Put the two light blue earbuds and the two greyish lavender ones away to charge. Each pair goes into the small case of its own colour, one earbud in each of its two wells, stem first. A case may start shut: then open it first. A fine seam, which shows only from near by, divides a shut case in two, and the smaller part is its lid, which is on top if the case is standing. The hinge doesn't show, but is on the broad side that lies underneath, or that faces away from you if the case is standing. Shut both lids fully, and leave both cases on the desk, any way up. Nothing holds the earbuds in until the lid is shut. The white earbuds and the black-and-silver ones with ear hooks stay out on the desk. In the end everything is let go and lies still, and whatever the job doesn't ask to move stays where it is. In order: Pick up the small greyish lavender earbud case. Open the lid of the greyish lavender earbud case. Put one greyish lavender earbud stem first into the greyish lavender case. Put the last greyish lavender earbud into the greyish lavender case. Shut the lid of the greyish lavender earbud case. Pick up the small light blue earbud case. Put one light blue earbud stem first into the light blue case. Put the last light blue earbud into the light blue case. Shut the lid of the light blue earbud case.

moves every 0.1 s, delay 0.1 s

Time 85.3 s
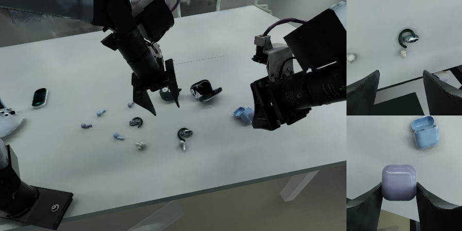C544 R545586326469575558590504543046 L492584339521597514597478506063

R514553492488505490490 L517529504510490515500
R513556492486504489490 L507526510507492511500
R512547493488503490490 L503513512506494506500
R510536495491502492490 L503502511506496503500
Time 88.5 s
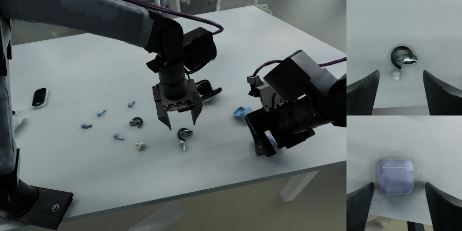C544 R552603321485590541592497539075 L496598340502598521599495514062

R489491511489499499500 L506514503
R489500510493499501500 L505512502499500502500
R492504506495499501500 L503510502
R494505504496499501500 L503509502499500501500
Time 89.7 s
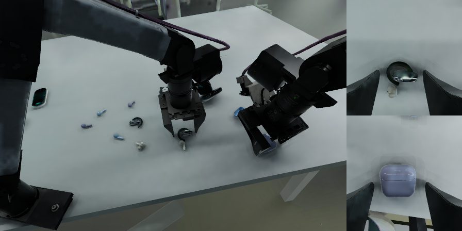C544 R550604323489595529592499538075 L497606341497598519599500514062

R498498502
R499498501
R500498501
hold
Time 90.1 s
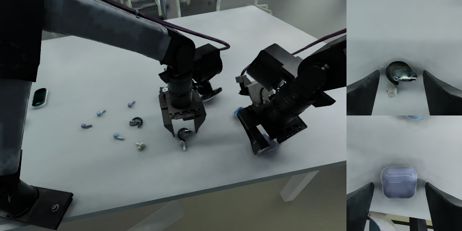C544 R549604323488595529592500539075 L497605341497598518599500514062

hold
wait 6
R500499501501500500460 L500500500500500500474
R500499501501500500460 L500500500500500500474
R500499500501500500469 L500500500500500500486
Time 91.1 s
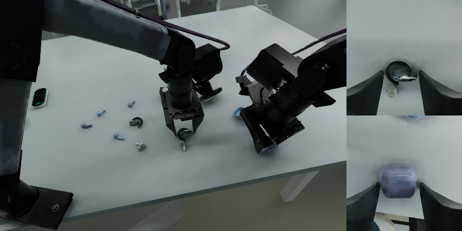C544 R549604323488595529592500539046 L497605341497598518599500514039

R499499500500500500481
R499499500500500500481
R499499500500500500481
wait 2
L499496502501499499500
L498492503
R500497500501500500490 L494490505501496498500
R500495500501500501490 L490489507501493498500
R500494500502500501490 L484489509501489498500
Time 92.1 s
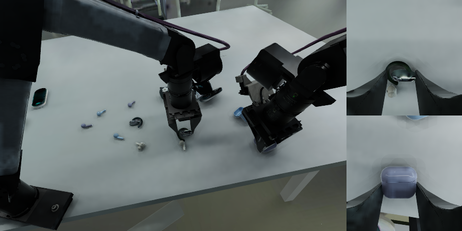C544 R549604323488595529592500539046 L497605341497598518599500515039

R500492500 L478489510501485498500
R500492500 L480492508501485498500
R500493500 L483494507502487498500
R500495500 L489498505501490499500
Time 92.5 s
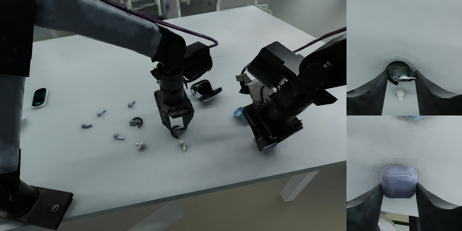C544 R549603323488595530592500539046 L492605344495598517597501526039

R500495500 L493500503501493500500
R500495501 L494499502501495500500
R500495501 L494499501501496500500
R500496501 L494499501501497500500
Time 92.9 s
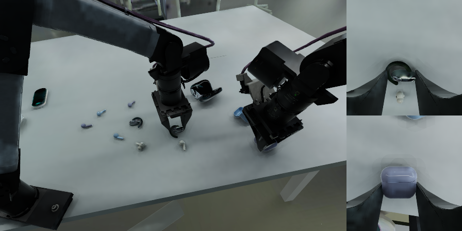C544 R549603324487595530592500539046 L491605344495598517596500528039

L494499501501497500500
L494499501501497501500
L494499501501497501500
L494499501501497500500
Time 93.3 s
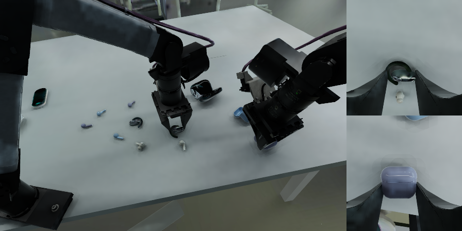C544 R549602324487594531592500539046 L491605344495598517596500529039

L494499501
L496499501
L498499502
hold
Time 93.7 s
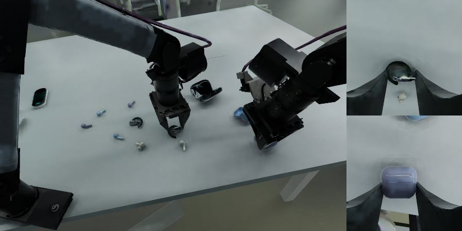C544 R549602324487594531592500539046 L490606344494598517595500531039

hold
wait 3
L500499501500500500520
L501499501500500500520
L501499500500500500512
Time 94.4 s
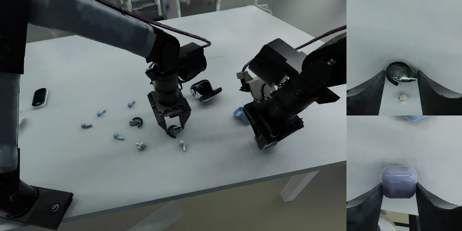C544 R549602324487594531592500539046 L489605345493598518595500532058

L502499499
L503499498
L503499499
R500488500504500503490 L503493499501501498500
R499476501507500505490 L504486499502501496500
R493464504511500510490 L503476499503500494500
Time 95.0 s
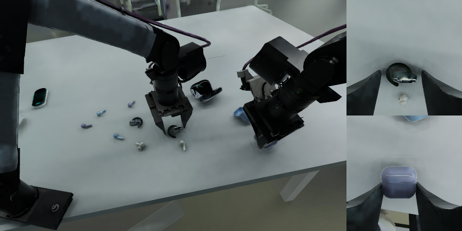C544 R549598325485593535592501539046 L489605345494598519595500532058

R487462507513499514490 L502469499504500493500
R467478518513498520490 L502461501504501488500
R448493527512496524490 L502457502505502484500
R434506527508492527490 L503450512507508469500
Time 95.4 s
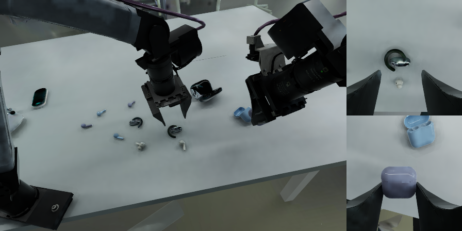C544 R539582335465575556591511541046 L491592347506597525594486532058

R428518521504489527490 L504446521509515457500
R422518514504485529490 L493443518514523456500
R418512511506482531490 L486445507519529460500
R422506500507479532490 L492475488512528476500
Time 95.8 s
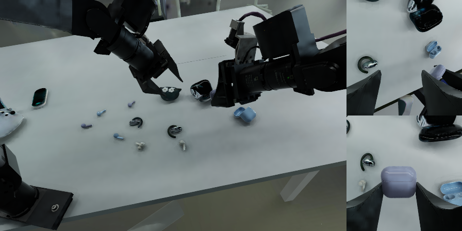C544 R515580348437546563578531555046 L490570360555572543574435514058

R427504493508476531490 L500503477503524490500
R444504485505478524490 L506518477498518499500
R458506482503480517490 L505515483497513500500
R474507484500486510490 L505510490498509500500
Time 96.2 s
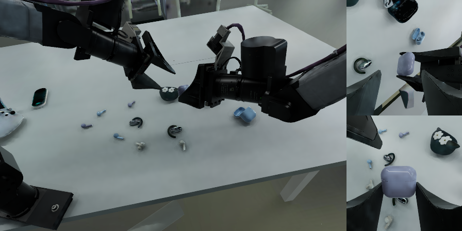C544 R497578349417515553554542573046 L489568357567564537569428500058

R483507489498491505490 L504510491498507500500
R488509491497494502490 L504511492498506501500
R490508494498495501490 L504511493498505501500
R490508495499495501490 L502510494498504501500
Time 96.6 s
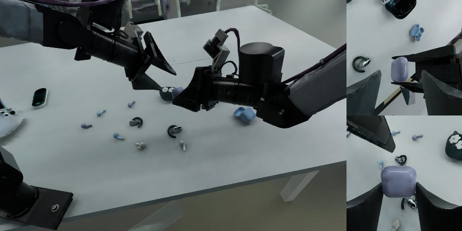C544 R495578347414512550549544575046 L490569355568565534569428498058

R491509495499496501490 L501506496
R493509495498497500490 L501502498
R496506496
R498501499
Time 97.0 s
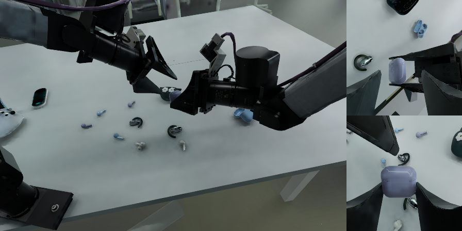C544 R493580346412512546546546576046 L490571354569565532569428497058

hold
hold
R501502501
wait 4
L503505498499501501500
L506510495498502502500
